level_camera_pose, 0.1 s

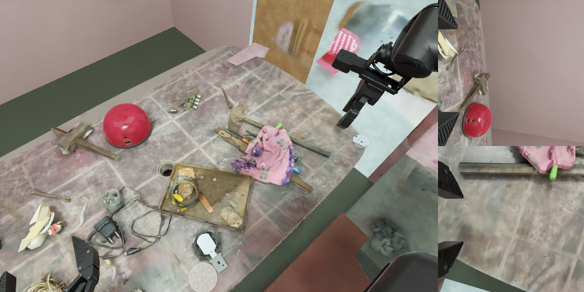R 393 666 562, -10 99 10, 50 -4 86, 62. L -316 516 127, -50 27 83, 86 -1 52, 108. Camera 752, 0 83 56, 100 0 0
R598666390490599510550496586062 L421629282450527583586499552108

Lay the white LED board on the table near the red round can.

R605668388493600507545497589063
